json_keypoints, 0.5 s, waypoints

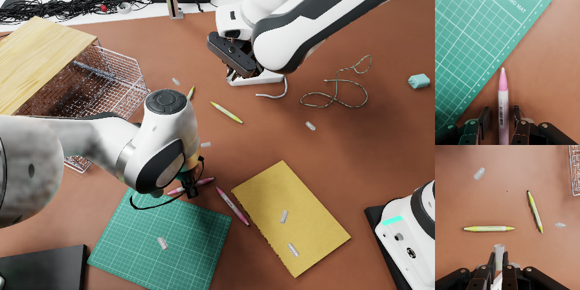R 423 -157 173, 21 22 -95, 67 68 30, 13. L 184 -1 12, -1 0 -100, 97 23 -1, 35. Camera -133 -55 716, 53 -5 -85, -13 -99 -3
{"right": {"points": [397.3, -182.6, 287.4, 411.6, -167.9, 168.0, 433.7, -145.5, 178.0]}, "left": {"points": [184.9, -0.3, 132.0, 211.2, 5.8, 11.8, 157.2, -6.9, 12.2]}}

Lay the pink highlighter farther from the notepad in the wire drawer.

{"right": {"points": [397.2, -182.8, 287.1, 416.1, -163.4, 169.7, 429.3, -149.6, 175.9]}, "left": {"points": [187.8, -4.9, 130.8, 215.0, 1.6, 10.8, 160.2, -10.9, 10.8]}}
